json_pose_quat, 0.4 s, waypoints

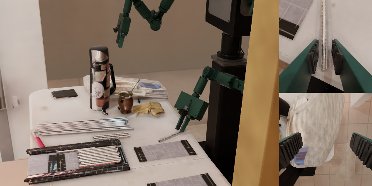R 441 -452 272, 24 2 -97, -5 -100 -3, 80. L 279 194 26, 50 22 -84, 41 -91 -1, 21. Camera 853 1692 915, -22 -89 -41, -97 24 0
{"right": {"position": [0.441, -0.452, 0.272], "rotation": [0.011, -0.992, 0.025, -0.123], "gripper": 0.080}, "left": {"position": [0.279, 0.194, 0.026], "rotation": [0.061, -0.938, -0.198, -0.277], "gripper": 0.021}}

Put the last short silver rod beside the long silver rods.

{"right": {"position": [0.440, -0.454, 0.270], "rotation": [0.010, -0.992, 0.026, -0.123]}, "left": {"gripper": 0.000}}
